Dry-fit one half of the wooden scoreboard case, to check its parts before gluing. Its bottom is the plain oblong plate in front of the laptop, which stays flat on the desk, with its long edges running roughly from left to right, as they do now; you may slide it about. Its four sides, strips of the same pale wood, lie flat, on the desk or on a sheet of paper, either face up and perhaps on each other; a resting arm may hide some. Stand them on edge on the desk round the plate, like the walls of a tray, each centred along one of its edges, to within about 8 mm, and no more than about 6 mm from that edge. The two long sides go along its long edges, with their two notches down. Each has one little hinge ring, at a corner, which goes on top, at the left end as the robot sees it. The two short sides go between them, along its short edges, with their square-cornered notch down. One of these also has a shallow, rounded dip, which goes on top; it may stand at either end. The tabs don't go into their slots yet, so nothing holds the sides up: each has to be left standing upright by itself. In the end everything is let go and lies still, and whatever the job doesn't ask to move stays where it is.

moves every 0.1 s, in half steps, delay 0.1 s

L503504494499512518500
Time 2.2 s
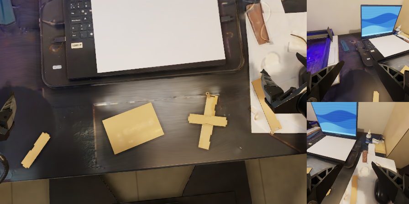C578 R564705313469559575593501537082e568689189 L421701299518557580598497480083e441690178

L506510491495526536500
L513518482492544555493
L516522479489554569493
L519524475489562571492
L519524475487566569500
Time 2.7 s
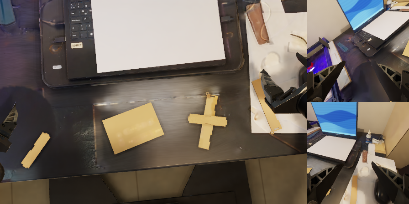C578 R564705313469559575593501537082e568689189 L423704296515567572578536450076e424682174

L515526474486568566494
L517524477486572565500
L515524476485574560493
L517522477485576556495
L512522478486578554493
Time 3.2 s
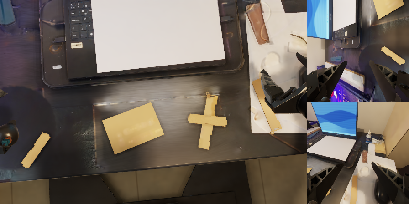C578 R564705313469559575593501537082e568689189 L427710291512583555504555416066e398663179

L513524476484580552495
L510522479483580546494
L510518481484578542500
L505512487488568534495
L502510488489560528500
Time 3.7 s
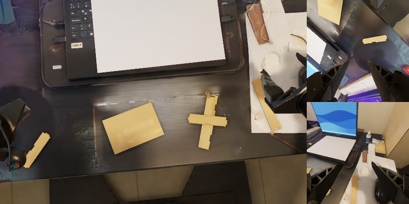C578 R564705313469559575593501537082e568689189 L432715285509593535429530437056e383642197

L502510490487560524495
L494512487485564528500e517604507
L504524476480576529494e524708472
L505534462474592528500e526746458
L501538460472614529494e532736471
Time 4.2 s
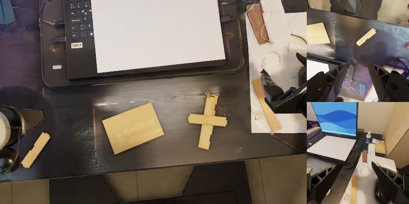C578 R564705313469559575593501537082e568689189 L435716283506597523403512478048e380622216

L498540457468622529500e510616524
L507530471477578516500e509594518
L513536484485546505500e508538532
L510546488487550504500e514502554
L504546489491532504500e512500545
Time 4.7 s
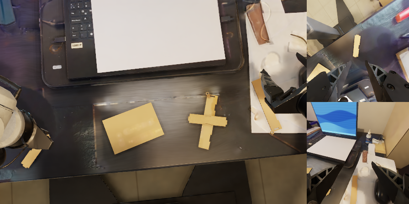C578 R564705313469559575593501537082e568689189 L436724277501600503412500548043e381627226

L501536496495508503500
L500520500
L500508498
hold
hold
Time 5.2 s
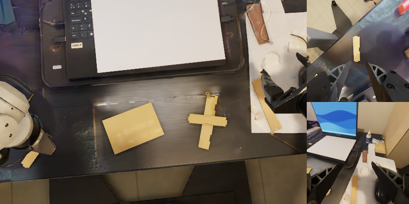C578 R564705313469559575593501537082e570689190 L436730277500600500417500555043e383627233

hold
R477498494500486488500 L500516498
R454498485500474478500 L499530496
R417496474502454466490 L499536496
R396496468504440458490 L499538496
R387496465506432456487 L498528498
R385494464508428459492 L498518498e511480527
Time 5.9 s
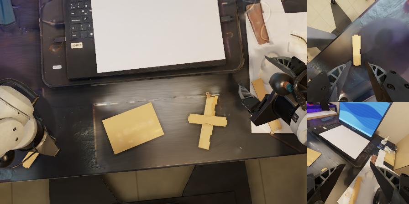C578 R547704308462567564571477567072e584683192 L436737276500600500416500555043e385627237

R385494464511426463489 L500510500500498500489e512474525
R387492465514426466492 L495502503502500502489
R387494465516426470489 L497498506502500500462
R386492467519424475492 L499498504500500500467
R390492467522424478489 L500498502500500500480e512470523
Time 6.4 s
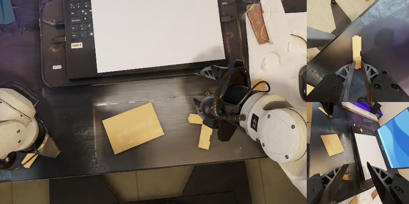C578 R518703299449575542504454588055e603674215 L436740276500600500416500554021e386624240

R390494467522424482492 L500500502500500500480e517464528
R390492469525424486489 L497478504502502500480
R389490473526424491492 L497460504
R387492471527426495489 L517434517500482476490e483462452
R389492471531426500492 L531414532499462453490e470472419
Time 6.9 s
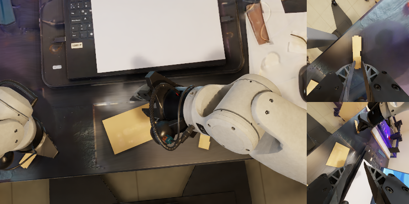C578 R489701290437576518443440556038e596677241 L437735275504600499415504553021e387618240

R390496469532428504489e437508576 L533414553495450440490
R389500471531430506492e433502573 L540428558489444429490
R406518478524452504494 L533444553484448434490
R421534487513472505500 L527454542478456441490
R449536490504488501500 L520470524481472460490e505496517
